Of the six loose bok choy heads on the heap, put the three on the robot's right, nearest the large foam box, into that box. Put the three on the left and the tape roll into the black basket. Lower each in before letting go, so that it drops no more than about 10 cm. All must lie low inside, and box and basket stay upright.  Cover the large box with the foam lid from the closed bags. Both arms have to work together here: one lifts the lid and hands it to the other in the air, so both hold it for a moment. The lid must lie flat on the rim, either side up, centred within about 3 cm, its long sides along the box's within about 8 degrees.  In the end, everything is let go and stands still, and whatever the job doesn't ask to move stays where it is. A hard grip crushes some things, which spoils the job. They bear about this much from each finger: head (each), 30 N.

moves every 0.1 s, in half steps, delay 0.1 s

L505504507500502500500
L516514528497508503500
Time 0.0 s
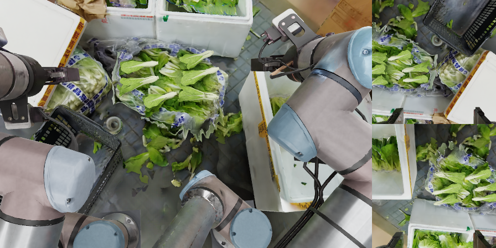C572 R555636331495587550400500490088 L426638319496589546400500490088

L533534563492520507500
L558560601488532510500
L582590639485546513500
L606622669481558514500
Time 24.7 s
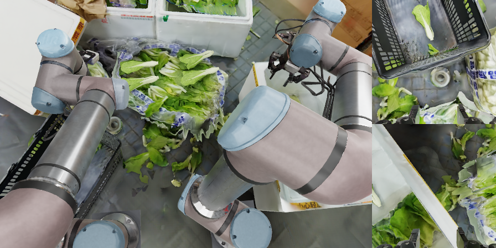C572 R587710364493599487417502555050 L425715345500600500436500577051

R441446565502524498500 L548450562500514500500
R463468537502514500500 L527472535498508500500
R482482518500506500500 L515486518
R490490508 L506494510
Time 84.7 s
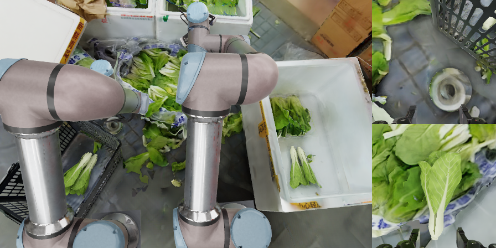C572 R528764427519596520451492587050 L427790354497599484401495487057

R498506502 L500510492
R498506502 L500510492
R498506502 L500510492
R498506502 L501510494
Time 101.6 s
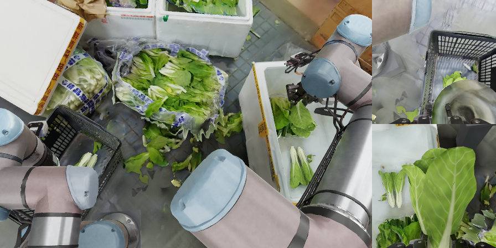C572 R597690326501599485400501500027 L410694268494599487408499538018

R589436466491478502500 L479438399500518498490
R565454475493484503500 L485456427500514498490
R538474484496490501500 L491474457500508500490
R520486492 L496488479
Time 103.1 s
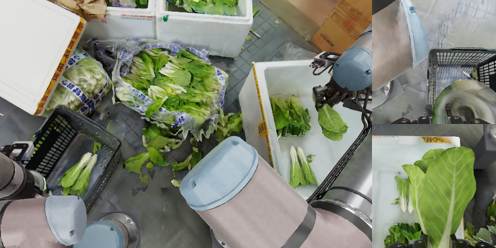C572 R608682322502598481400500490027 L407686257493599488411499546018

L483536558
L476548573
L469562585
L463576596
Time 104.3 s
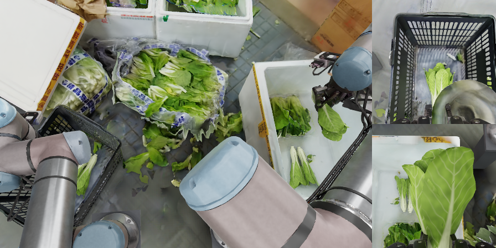C572 R608682322502598481400500490027 L391720288493599488411499546018

L428700519
L433702500
L439702479
L445698461
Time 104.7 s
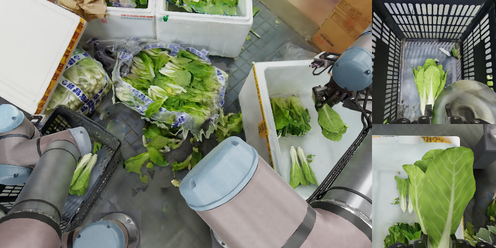C572 R608682322502598481400500490027 L382744291493599488411499546018

L453692443
L462684428
L471672418
L479660409
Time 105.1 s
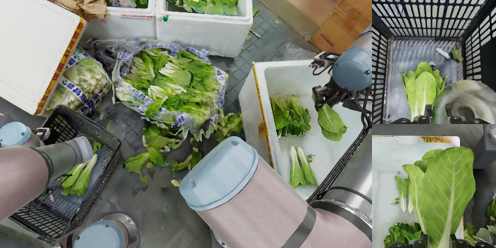C572 R608682322502598481400500490027 L377767285493599488411499546018

L488646403
L495630401
L501614400
L506598405
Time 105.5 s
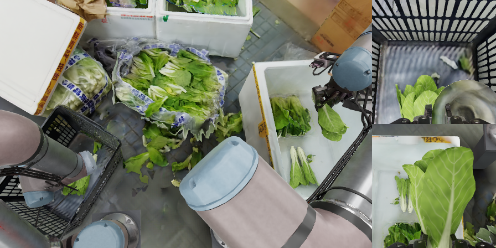C572 R608682322502598481400500490027 L375784274493599488411499546018

L509584410
L511570421
L511556431
L510542443
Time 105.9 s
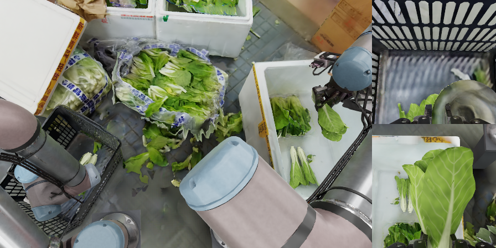C572 R608682322502598481400500490027 L376794264493599488411499546018

L509528459
L506518473
L506510483
L503504488
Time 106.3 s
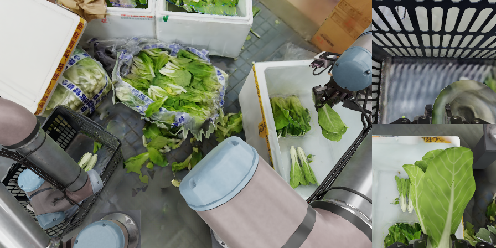C572 R608682322502598481400500490027 L377797260493599488411499546018

L502502492
L501500494
L501500496
hold
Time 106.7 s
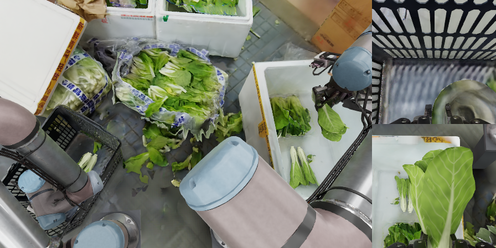C572 R608682322502598481400500490027 L377797259493599488411499546018

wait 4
R508508502
R527526508
R557558519
R592598526
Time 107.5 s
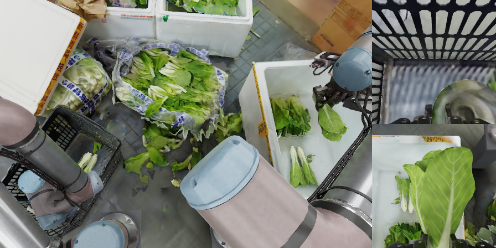C572 R610683323502598481400500490027 L377797258493599488411500546018

R627640530
R656682528
R676720518
R640680508
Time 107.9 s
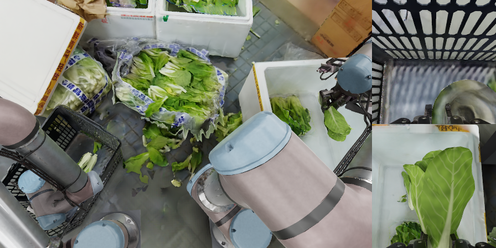C572 R625700327502598481400500490027 L377797258493599488411500546018

R644706495
R644728478
R611686477
R615716462
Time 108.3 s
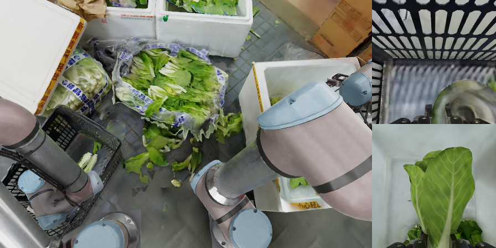C572 R643725326502598481400500490027 L377797259493599488411500546018

R610736444
R584692451
R580714434
R568722423
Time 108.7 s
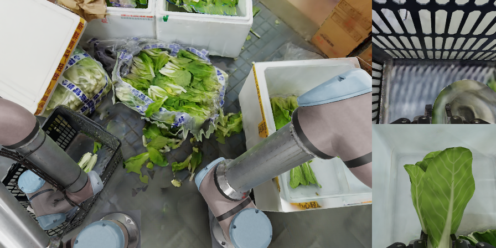C572 R656750321502598481400500490027 L377797259493599488411500546018

R559734408
R541684425
R529676424
R518656428
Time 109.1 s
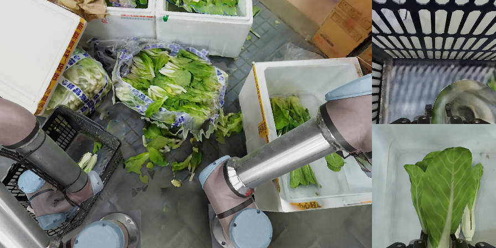C572 R663775311502598481400500490027 L377797259493599488411500546018

R511640433
R504610446
R500576461
R497546477
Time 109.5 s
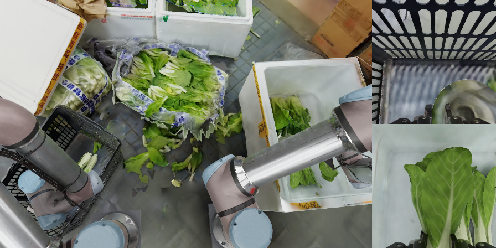C572 R664790304502598481400500490027 L377797259493599488411500546018

R497524487
R497512493
R497506495
R498504498
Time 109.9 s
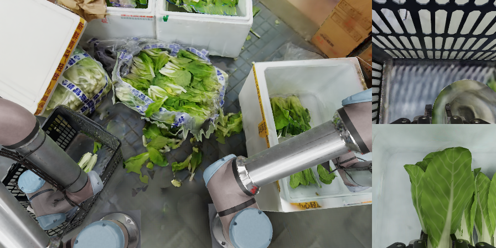C572 R664793303502598481400500490027 L377797259493599488411500546018

hold
hold
hold
hold
R500496502500500500523 L500500500500500500533
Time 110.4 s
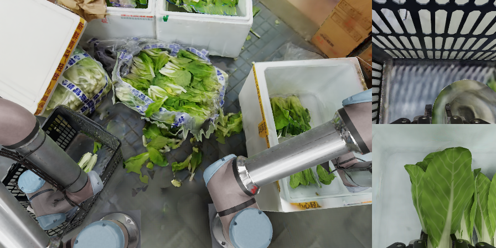C572 R664793302502598481400500490027 L377797259493599488411500546018

R500492502500500500523 L500498500500500500533
R500488502500500500523 L500496500500500500533
R502482502500500500523 L500492500500500500533
R502468500500500500507 L500472500500500500530
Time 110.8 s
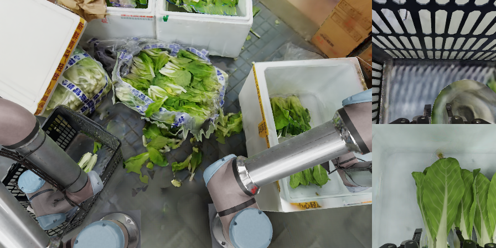C572 R664793302502598481401500490050 L377797259493599488411500546035

R500454500 L500452500500500500515
R500428500 L502414500
R500406500 L502384502
R502390500 L503360505
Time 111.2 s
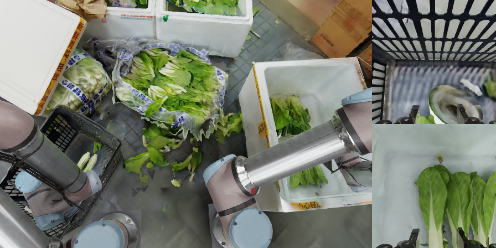C572 R664787302501598481401500490050 L377790259493599488411500546051

R502380498 L505346507
R503374497 L507338514
R503372497 L510336519
R505372495504516499500 L516336530
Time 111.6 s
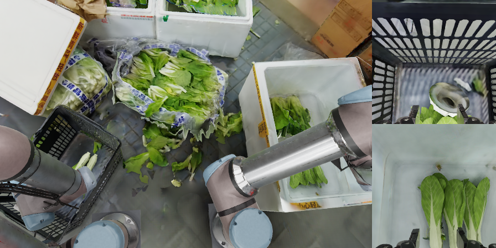C572 R664772302502598481401500490050 L377772260493599488411500546051

R505372495507532497500 L521338537
R508372493509548496500 L528344551
R508370493511556494500 L534348561
R510370492511562494500 L541354574502492498500
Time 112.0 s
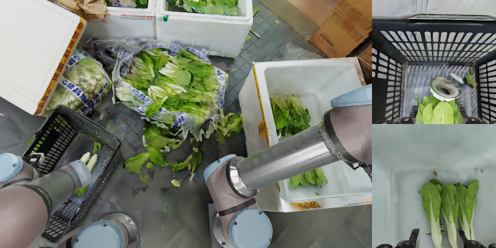C572 R665757302500599483400501503050 L380753265493599488411500546051

R510370492513564495500 L547360584507482497500
R512370490513566495500 L554368592509474496524
R514370491513566495500 L560374599511468496524
R517370487514566493537 L565382604513466497524
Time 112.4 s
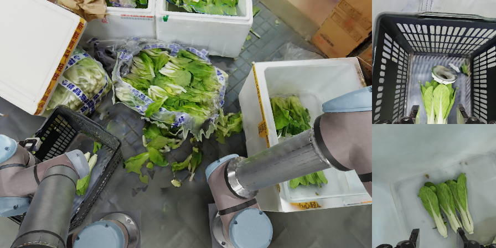C572 R666742301498599488405502530050 L385736275495599490408500539051

R517372487514566493537 L568388609513464497524
R520372484514566493537 L572392612513464497517
R520372482513568495537 L575396615513462495500
R523372480513568495521 L577400617513462495500
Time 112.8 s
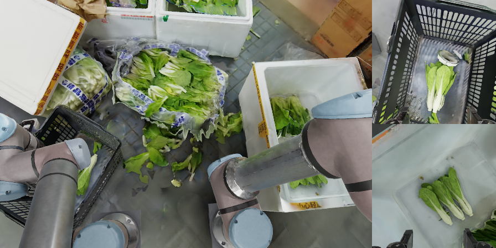C572 R668727299499600494416502555082 L393723288498600494403499525074

R523374478513568495505 L579402618513462495500
R518404483509552496500 L560426591509472496500
R513432488507534497500 L544448563507480497500
R508460493502520498500 L525470536504490499500
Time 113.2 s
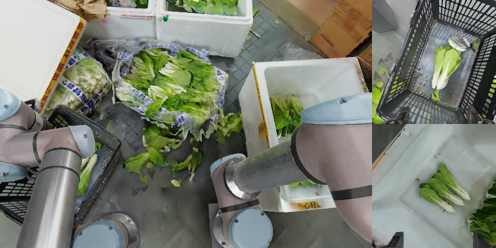C572 R670714297499600499433500574087 L402713301500600499401500511074

R505478497502510498500 L512484519
R504488499 L506492510
R504494501 L503494505
R502496500 L502496502
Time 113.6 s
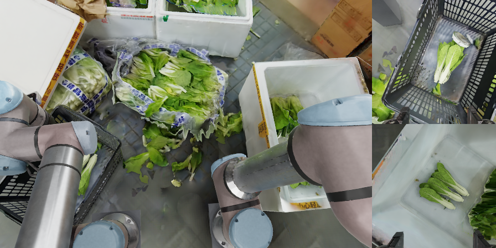C572 R671711296500600500436500577087 L403711303500600500400500509074

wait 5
L497504497498500502500
L491508494493504505500
L480516487485508511500
L467524483478514518500
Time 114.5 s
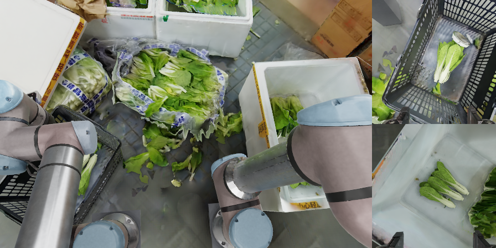C572 R671711296500600500436500577087 L403711303499600499400499510074

L454530478468522526500
L439534472458530532500
L425534469448538540500
L410528470441548544500
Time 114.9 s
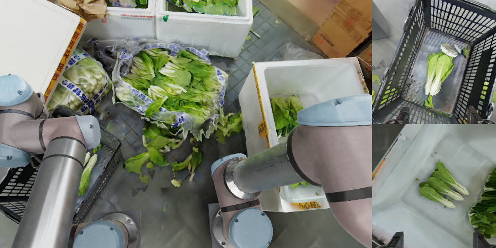C572 R671711296500600500436500577087 L397715300487598485402490520074

L401518474432556551500
L393506485425566553500
L387490500418574556500
L386476524412582556500
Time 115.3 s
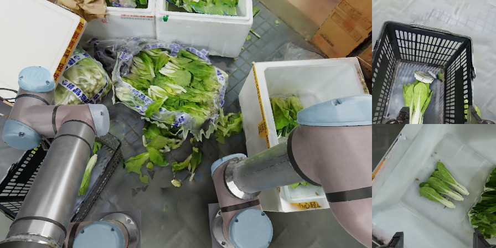C572 R671711296500600500436500577087 L385717296462586465414480546074

L388462551406590557500
L398452584401596558500
L415448619397602557500
L436450654393606557500
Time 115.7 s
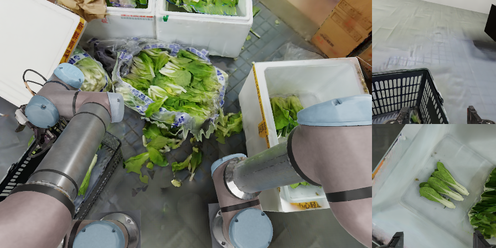C572 R671711296500600500436500577087 L371713302429556457442488581074

L459456686392608554500
L488470714390610552500
L519490733391610550500
L550512746392608546500
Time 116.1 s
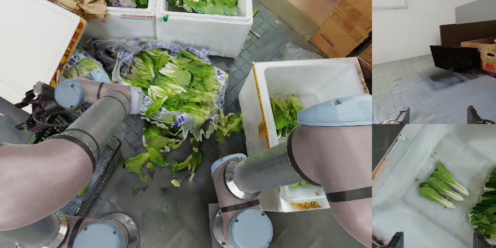C572 R671711296500600500436500577087 L366707324405522478482521596074

L578538751394606544500
L571538692421580532500
L589556683424578530500
L602574672428576529500
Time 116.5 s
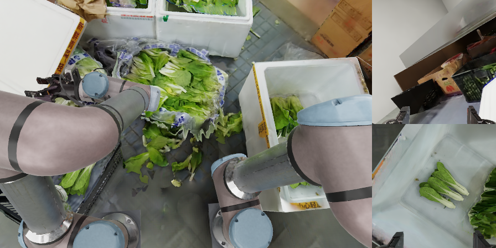C572 R671711296500600500436500577087 L373710351401503513512557581074

L618590671426578529500
L632606664426578529500
L635614648429574525500
L630614625436566523500
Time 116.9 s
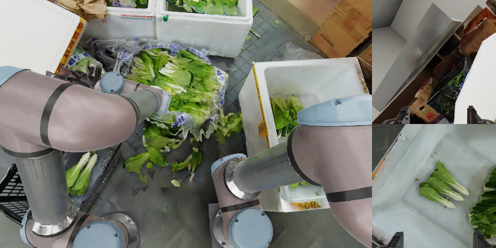C572 R671711296500600500436500577087 L387720371410500543526580554074

L617606599445556519500
L596590574456544515500
L571568550469532512500
L546546533480520506500
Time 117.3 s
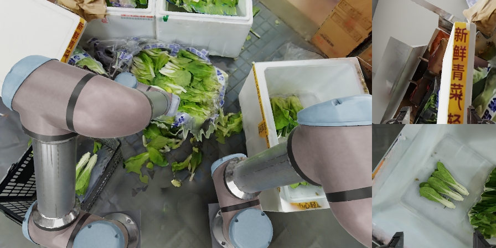C572 R671711296500600500436500577087 L400732383421505561529591529074

L527528518489512504500
L514516509494506501500
L509508504
L506506501
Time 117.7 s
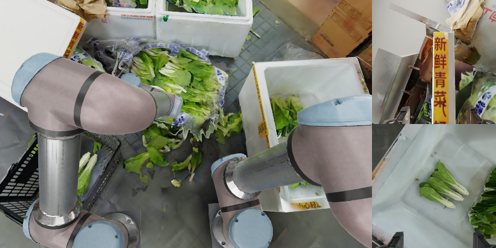C572 R671711296500600500436500577087 L403735385424507565528593523074

L504504501
hold
hold
hold
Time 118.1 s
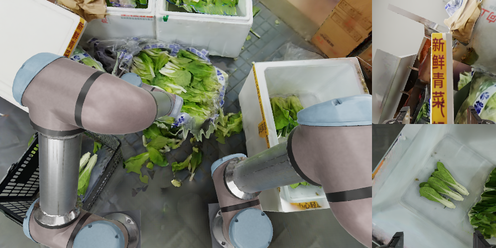C572 R671711296500600500436500577087 L404736385424507565529593523074

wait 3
L473506531
L405522596
L327534653
L339532639
L331528627502498502500
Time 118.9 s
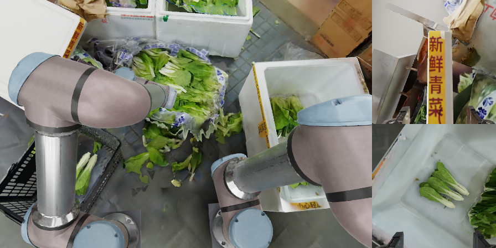C572 R671711296500600500436500577087 L392738397424508565529593523074

L380518582
L419510550
L453506527
L477504513
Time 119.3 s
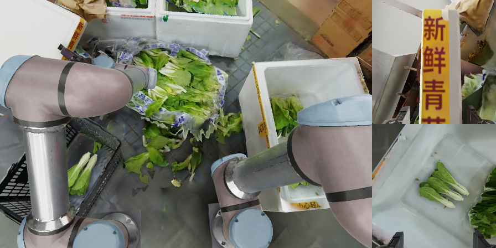C572 R671711296500600500436500577087 L379741407424507565528593524074

L489502504
hold
L507500495
L510498494
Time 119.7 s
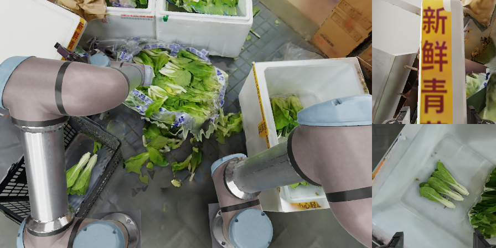C572 R671711296500600500436500577087 L376741408424506564528593524074

L510498494
L509498496
L505496497
L502496500
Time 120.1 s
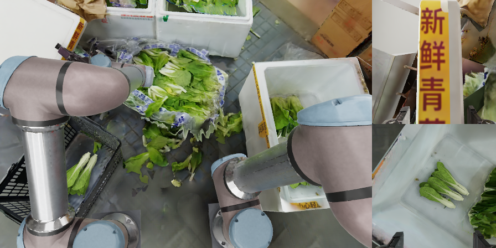C572 R671711296500600500436500577087 L377741407424507564528593523074

hold
hold
hold
hold
L498500502500500500460
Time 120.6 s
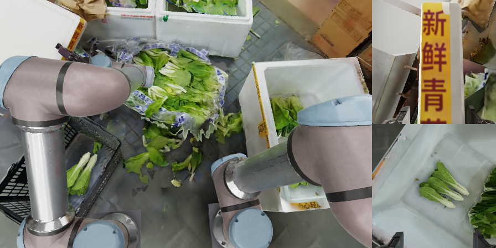C572 R671711296500600500436500577087 L377741407424506564528593524074

L498500502500500502460
L500502500498500502460
hold
L500502500498500500460
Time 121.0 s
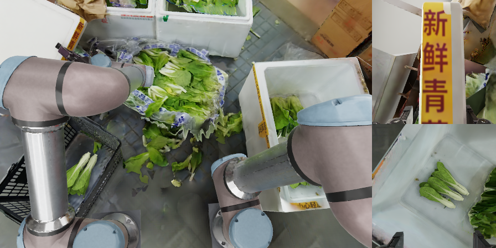C572 R671711296500600500436500577087 L377740407424506564527593524053

L500502500500500500460
L500502498500500500460
L500502498500500500460
L500502498500500500460
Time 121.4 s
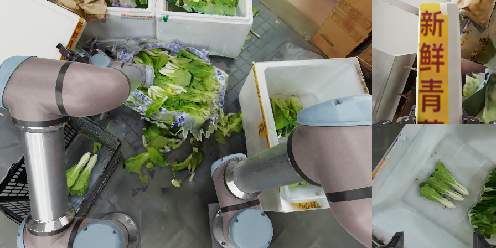C572 R671711296500600500436500577087 L377741407424506564527593523050

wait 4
L502452498
L505404497
L510356492494504509490
L515320489488506516490
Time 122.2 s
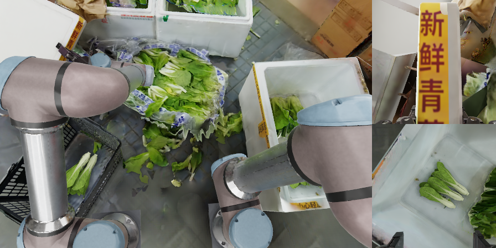C572 R671711296500600500436500577087 L378735407424507564527594523050

L513354488488506516490
L520348482485508521490
L524344476482508525490
L534330466479510528490
